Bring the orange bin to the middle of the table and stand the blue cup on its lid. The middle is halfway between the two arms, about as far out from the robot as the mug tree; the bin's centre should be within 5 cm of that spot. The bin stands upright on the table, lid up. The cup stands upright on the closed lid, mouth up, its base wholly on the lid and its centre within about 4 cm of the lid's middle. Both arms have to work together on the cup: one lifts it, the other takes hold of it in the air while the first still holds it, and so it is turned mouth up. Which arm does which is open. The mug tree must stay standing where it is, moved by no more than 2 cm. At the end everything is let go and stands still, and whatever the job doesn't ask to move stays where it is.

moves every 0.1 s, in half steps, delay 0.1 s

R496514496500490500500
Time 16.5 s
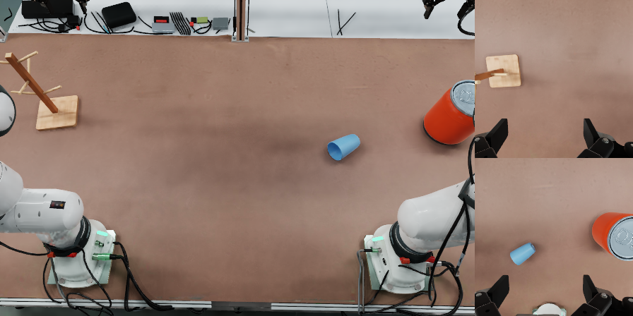C563 R642660436503600492600497497089e633618327 L377665448495600500600505507089e370618333

R490530490500480502500
R478564478500458504500
R465592467502442504500
R455610453504430506500
R451616439504424506500
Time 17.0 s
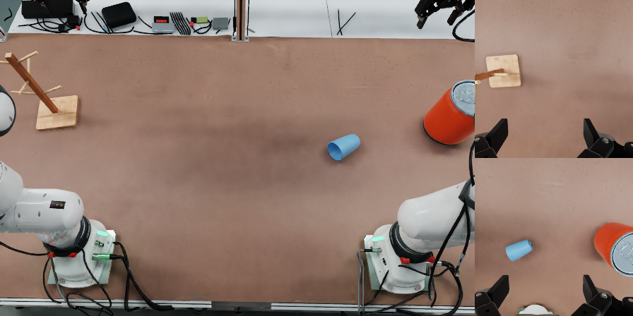C563 R639672436503600492597499522089e633617324 L377665448495600500600505507089e370618333

R451616431504422506500
R453616431506420506500
R455616433506420506500
R455616435506420506500
R455614437506422506500
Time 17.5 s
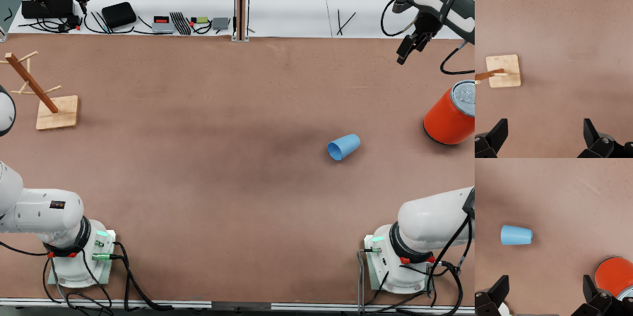C563 R630695427502600494574503568089e632615314 L377665448495600500600505507089e370618333

R455612441506422506500
R455610443506422506500
R455610443506420506500
R457610445506420506500
R457608445506420506500
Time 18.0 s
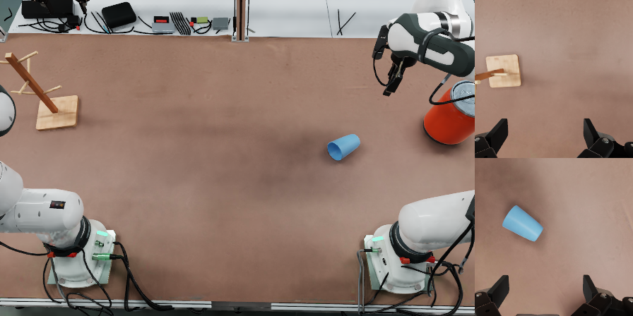C563 R622719419501600495530504595089e632615309 L377665448495600500600505507089e370618333

R457608445506422504500
R457606447506422504500
R459608451506420504500
R463610457506420504500
R471604469504428504500
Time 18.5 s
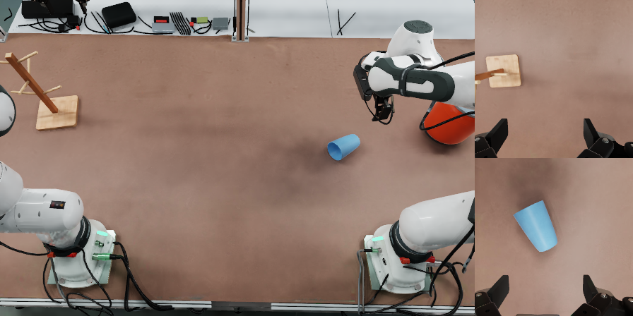C563 R614740410500600498479502598089e631615310 L377665448495600500600505507089e370618333

R482598478504436502500
R488574490502454502500
R494554498502466502500
R496530504502480502500
R496512506502490502500
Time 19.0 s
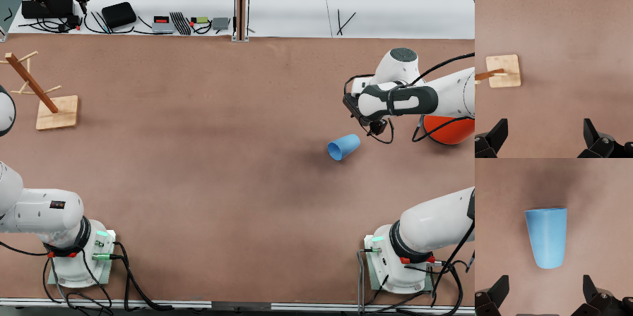C563 R612754407500600499450501587089e630615315 L377665448495600500600505507089e370618333

R496502504
R494498502
R494498504
R494498504
R496498502
hold
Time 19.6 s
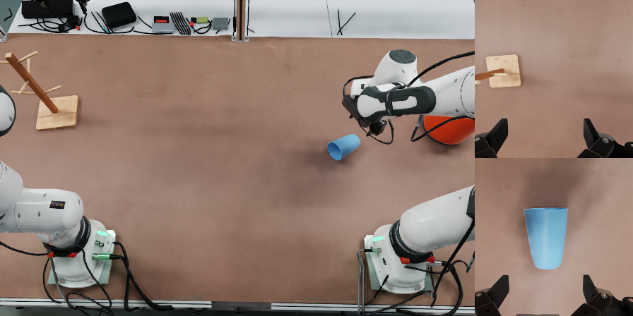C563 R612755407500600500449500586089e630616316 L377665448495600500600505507089e370618333

hold
hold
R496512494
R492526488
R488560480
R483590476
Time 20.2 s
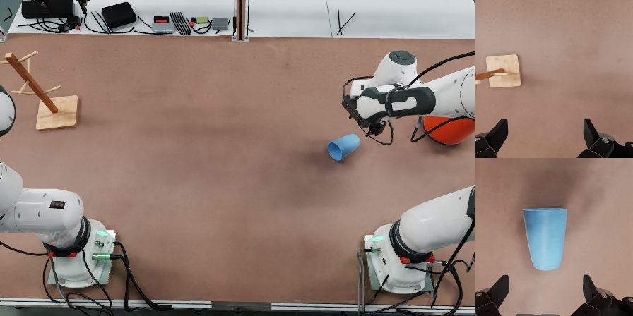C563 R611757406499600501448499586089e629616319 L377665448495600500600505507089e370618333

R488614480
R492628488
R494618496
R494606500
R492578502
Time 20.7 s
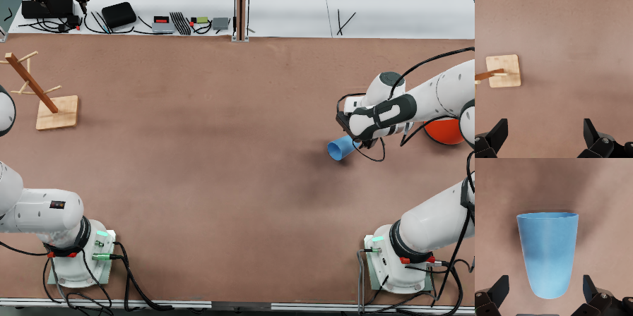C563 R611776403499600501449499586089e625619330 L377665448495600500600505507089e370618333

R490552506
R490526510
R490510512
R490504510
R490502508
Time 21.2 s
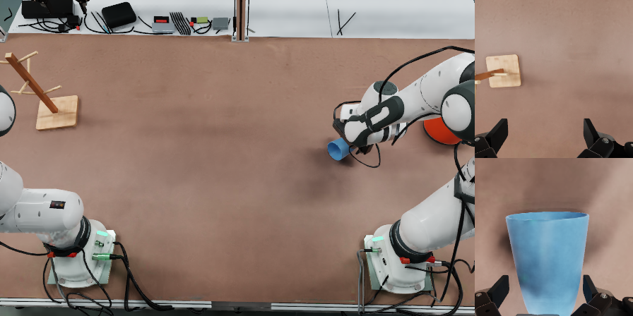C563 R611782403500600500449500586089e623623338 L377665448495600500600505507089e370618333

R490504506
R492504504
R494504504
R498504504
R502504502
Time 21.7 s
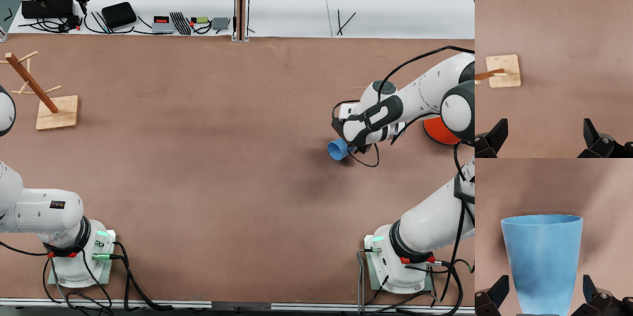C563 R609782404499600501449499586089e623623339 L377665448495600500600505507089e370618333

R504504502
R504502500
hold
hold
R498498498
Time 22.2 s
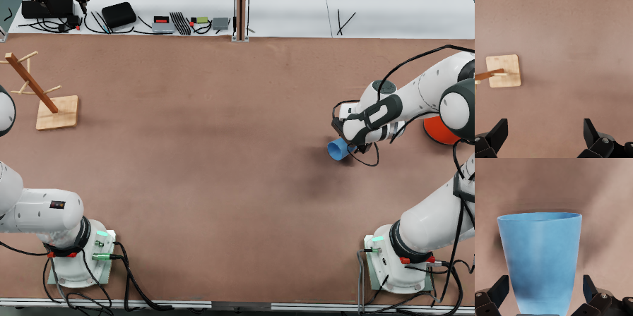C563 R610783404499600500449500586089e623623340 L377665448495600500600505507089e370618333

R498498498
hold
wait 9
R500496498500500498460
R500496498500500498460
R500496498500500500460
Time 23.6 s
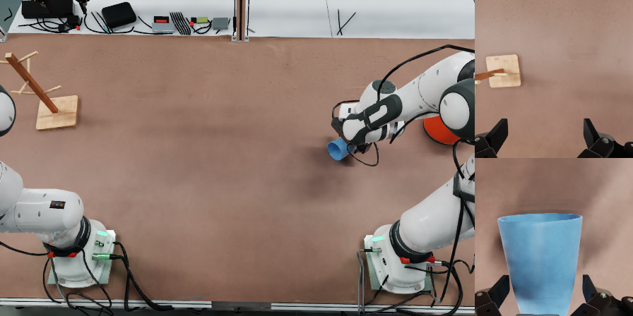C563 R610783404499600499449500586072e623623340 L377665448495600500600505507089e370618333

R500496500500500500460 L502500500
R500480500500502500460 L522504498500506496500
R500466500500502500460 L544508495502514490500
R498428502502504504460 L596516490504530480500
R498396502502504506490 L638524483505544470500
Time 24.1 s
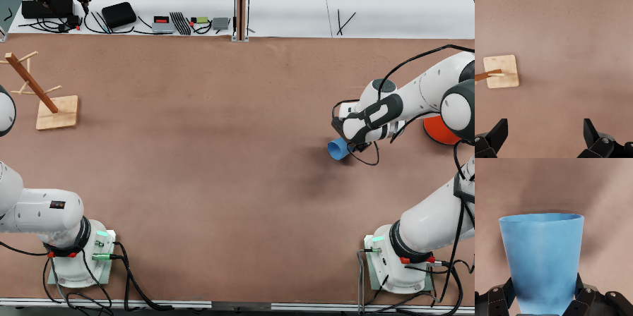C563 R610781404499600499449501586068e624622336 L382666448499600500600501502089e370618332

R488374504502508512490 L666530476507552466500
R480362506500510518490 L673530468507556464500
R460370515501514528490 L673528464511556462500
R444382523499516534490 L669526464513554462500
R429400534497518540490 L667526466517554462500
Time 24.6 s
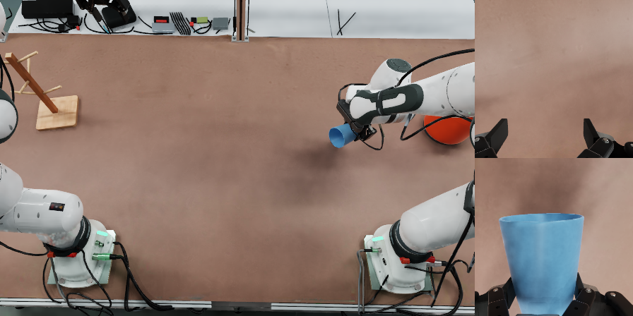C563 R604758406487599498456496590068e628616321 L416671445522597499592479468089e373617331

R419416540495520542490 L665526466521552462500
R413426546495520544490 L667526466523552461500
R409430550493522544490 L667526464525550461500
R409430552493522544490 L665526464527550463500
R411428554491522544490 L665526466529548463500
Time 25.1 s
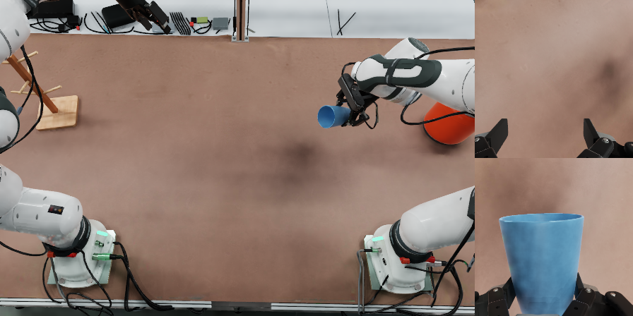C563 R586741412459591498472489595068e629615315 L449677441546589500569464436089e376617329

R411430556491520544490 L665526470533546461500
R413432558489520544490 L667528474535544461500
R413438562487518544490 L668530478535544461500
R413442564485518544490 L670532480537542463500
R413446568483518544490 L672530484539540463500
